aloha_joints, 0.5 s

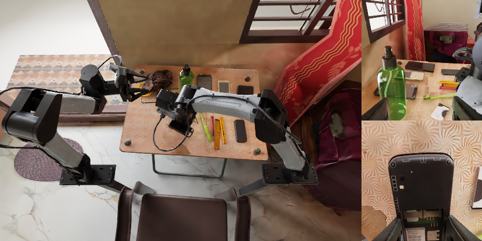R joints 67 131 111 -66 1 6, 185 23 56, 4 6 -100, 87 -49 0, 40. L joints -14 96 34 60 70 0, 299 161 201, 11 -99 -1, -99 -11 2, 58. Camera -151 22 843, 42 1 -91, 0 -100 -1
[-0.247, 1.675, 0.599, 1.053, 1.215, 0.006, 0.59, 1.166, 2.286, 1.934, -1.144, 0.012, 0.101, 0.40]

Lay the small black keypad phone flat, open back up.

[-0.247, 1.675, 0.599, 1.053, 1.215, 0.006, 0.59, 1.163, 2.333, 1.878, -1.137, 0.007, 0.107, 0.29]
